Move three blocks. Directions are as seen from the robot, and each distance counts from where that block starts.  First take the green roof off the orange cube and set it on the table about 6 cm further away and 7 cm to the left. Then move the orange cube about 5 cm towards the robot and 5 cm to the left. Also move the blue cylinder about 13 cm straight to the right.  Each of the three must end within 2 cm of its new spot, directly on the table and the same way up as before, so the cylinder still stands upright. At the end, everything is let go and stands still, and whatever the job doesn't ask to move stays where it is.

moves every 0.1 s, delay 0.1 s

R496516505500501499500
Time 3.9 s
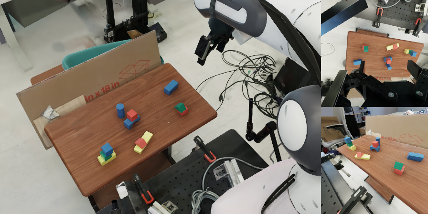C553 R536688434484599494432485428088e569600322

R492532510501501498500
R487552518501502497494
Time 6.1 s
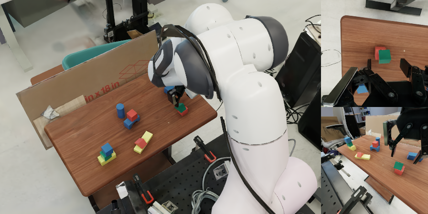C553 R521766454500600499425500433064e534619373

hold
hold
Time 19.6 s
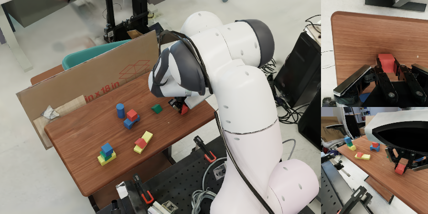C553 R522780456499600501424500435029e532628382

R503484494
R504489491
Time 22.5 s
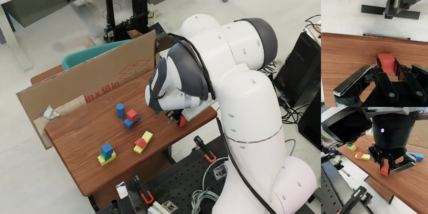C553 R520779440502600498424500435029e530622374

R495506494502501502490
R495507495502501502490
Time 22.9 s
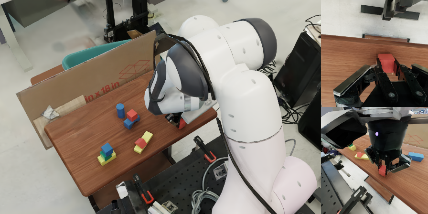C553 R519780438502600498425501434029e530622374

R498504500502502502490
R498503501502502502490
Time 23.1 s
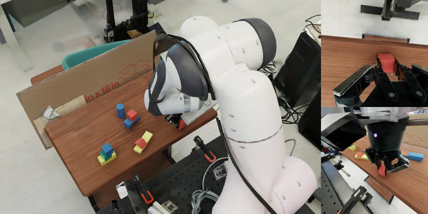C553 R519780437502600499425501434029e530622374

R497503501502501502490
R497503501502501502490
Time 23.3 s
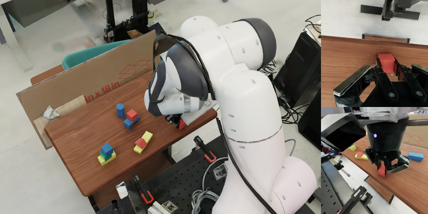C553 R519780437502600499424501435029e530622374

R498503500
R500502500
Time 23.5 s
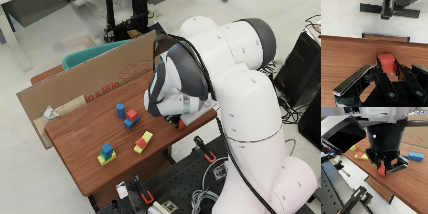C553 R518780438501600500424501435029e530622375

hold
hold
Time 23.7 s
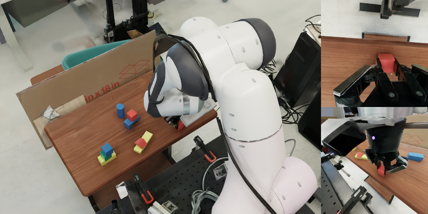C553 R518781437501600500423501436029e530622375

hold
hold
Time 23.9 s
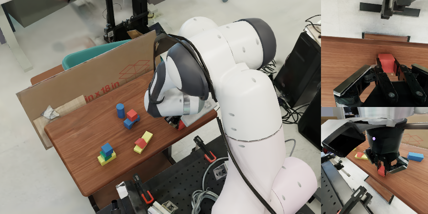C553 R519781438500600500423501436029e530622375

hold
hold
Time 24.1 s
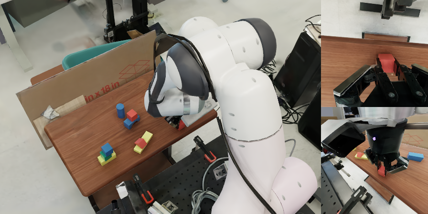C553 R519781438500600500424501435029e530622375

hold
R499499500500500500525
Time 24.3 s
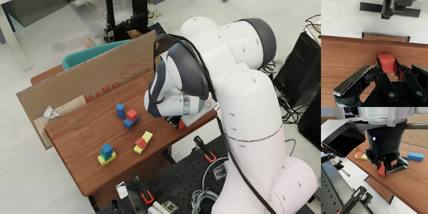C553 R519781438500600500424501435029e530622375

R499499500500500500525
R499499500500500500525
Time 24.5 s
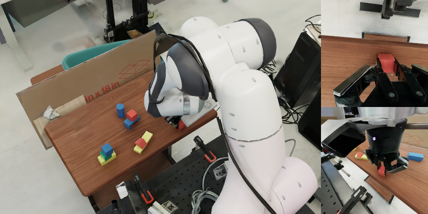C553 R519781438500600500424501435033e530622375

R499499500500500500517
R499499500500501500507
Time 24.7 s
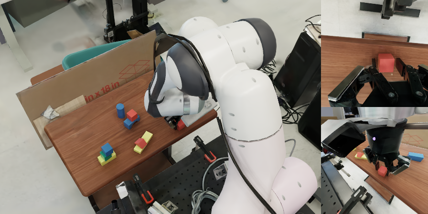C553 R518781438500600500424501435051e530622375

hold
hold
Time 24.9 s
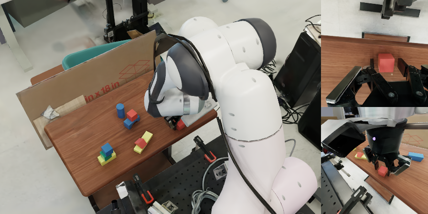C553 R518781437500600500424500435055e530622375

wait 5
R500482500
R500464501
R486449503
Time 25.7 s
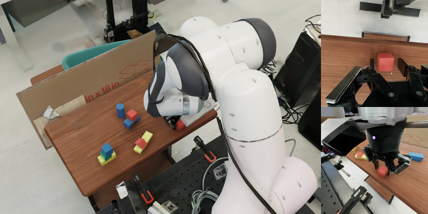C553 R518780438500600501424501435055e530621374

R474439501
R454452502
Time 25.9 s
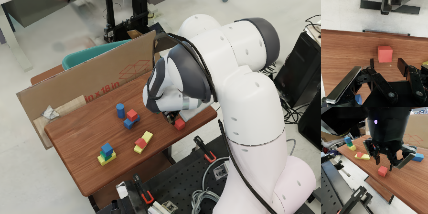C553 R517775440500600502423501436055e530619372

R441469506
R433487511498499498500
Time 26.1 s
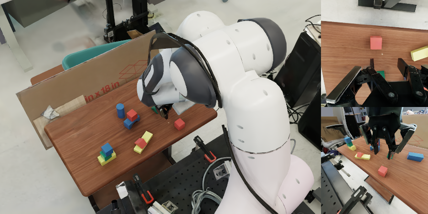C553 R507765440498600502423500436055e531615365

R432500516498499497500
R432507520498500496506
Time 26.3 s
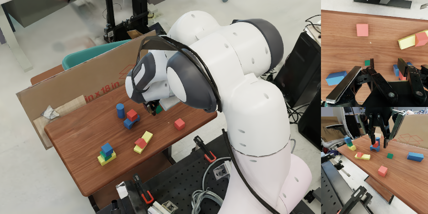C553 R496761441496600502424499436055e529614363

R431511523498500496506
R433513524498500495508
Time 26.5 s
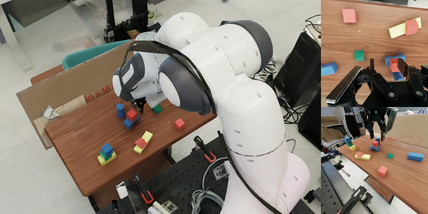C553 R485760443496600502424498435058e525617364

R436513524498500495500
R448513522499500495500
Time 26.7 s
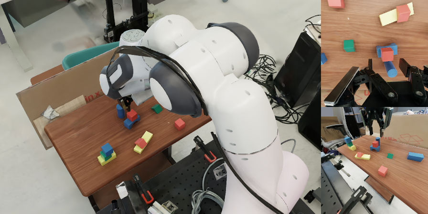C553 R474760445496600501424498435062e520620365

R460513520499500495500
R479513516499500495500
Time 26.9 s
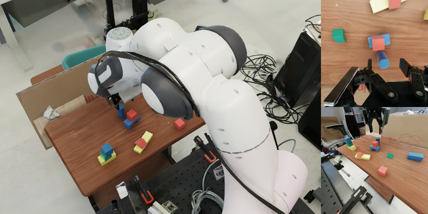C553 R465760447496600501424497435062e516624366

R493512513499500495500
R502510510499500496500
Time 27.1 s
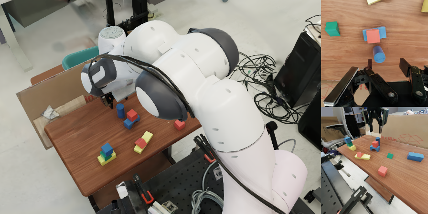C553 R460761448496600501424498435062e514626367

R505508507499500496500
R507507505499500496500
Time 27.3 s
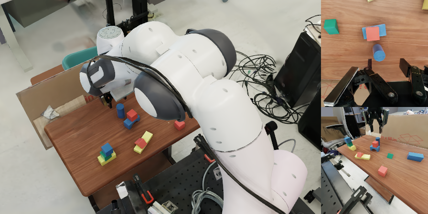C553 R459762449496600501424498435062e513627368

R507507505499500496500
R506507505499500497500
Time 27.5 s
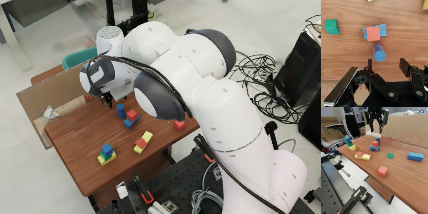C553 R460762449498600501424498435062e513627368

R504505504
R501503502
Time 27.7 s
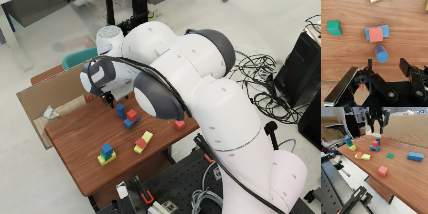C553 R461763450499600500424500436062e513628369

hold
R498499498
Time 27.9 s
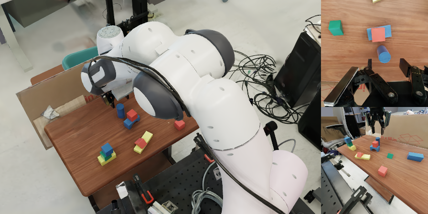C553 R462764451500600500424500436062e512629369

R498499498
R500499498
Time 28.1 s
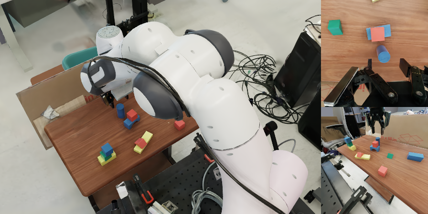C553 R461764451500600500424500435062e512629369

hold
hold
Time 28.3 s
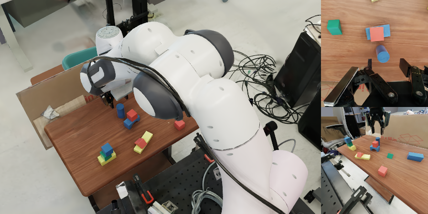C553 R461764450500600500424500435062e512629370

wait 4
R501509499
R502519499
R502528499
R501534500
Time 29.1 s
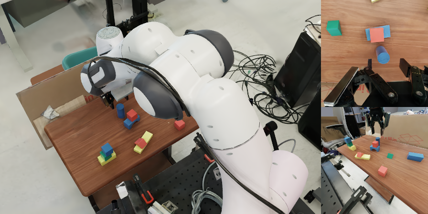C553 R461765450500600499424499436062e512630370

R499529503
R498521505
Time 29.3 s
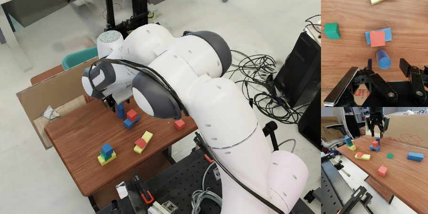C553 R462768449501600498423499436062e512631371

R496511506
R495505507
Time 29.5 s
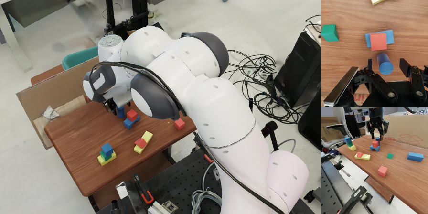C553 R463772449502600498424500436062e511633372

R494503507
R494503507
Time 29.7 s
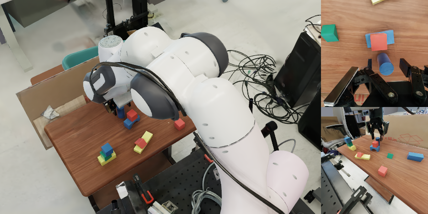C553 R463773449502600498424500436062e510633372

R495503506
R496504505502500501460
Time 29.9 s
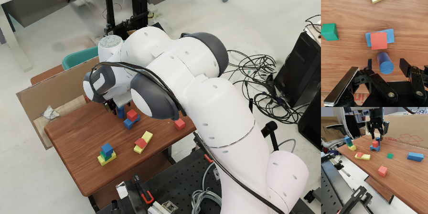C553 R462772449501600499424500436062e510633372

R497504503501500501460
R498504502500500501460
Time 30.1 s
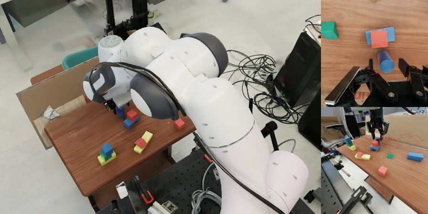C553 R462773450501600500423500436053e510634372

R498502501500499500460
R499500500500499500463
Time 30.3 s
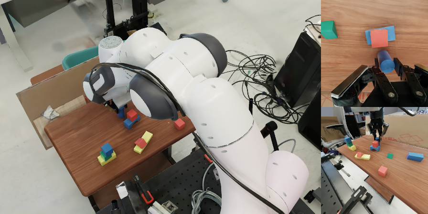C553 R462773450500600500423500436037e510634372

R500500500500499500470
R500500499500499500470
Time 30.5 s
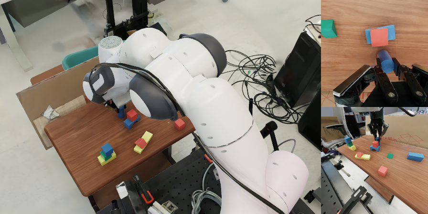C553 R461774450500600500423500436030e510634373

R501500499500499500470
R501485499
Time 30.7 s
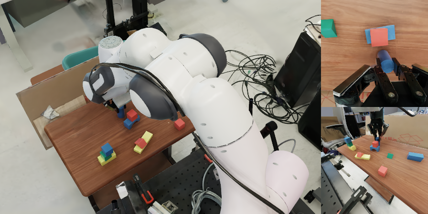C553 R461774450500600500424500435030e510635373

R501471499
R501471499
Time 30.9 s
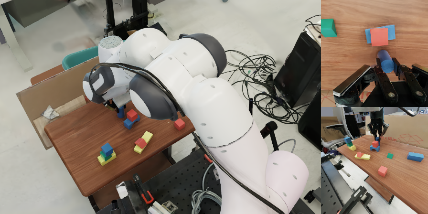C553 R461773451499600500424500435030e510634372

R503475497
R506482494
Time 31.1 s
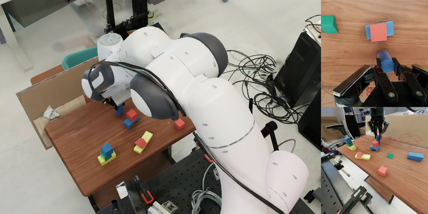C553 R460770452498600501424500435030e510633372

R508488493
R509492492498500497490
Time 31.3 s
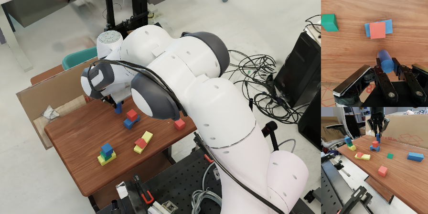C553 R459768452498600502424499435030e511632371

R509492492498500497490
R508492494
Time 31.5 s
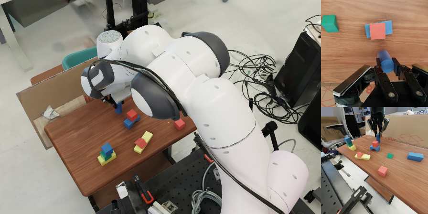C553 R460768452499600501424499435030e511632371

R506493495
R505495496
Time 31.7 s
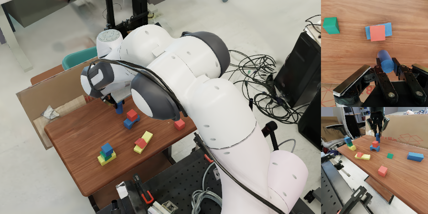C553 R460767451499600500424499435030e511631371

R504498498
R502500499
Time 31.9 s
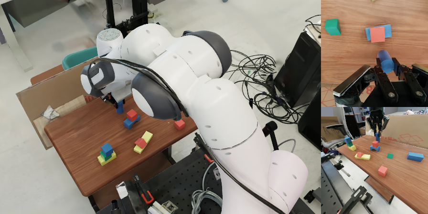C553 R461766450500600500424499435030e511631370

hold
hold
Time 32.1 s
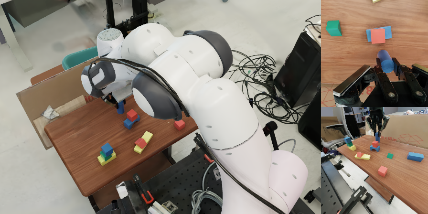C553 R462766450500600499424500435030e512630370

R499501501
R498501502
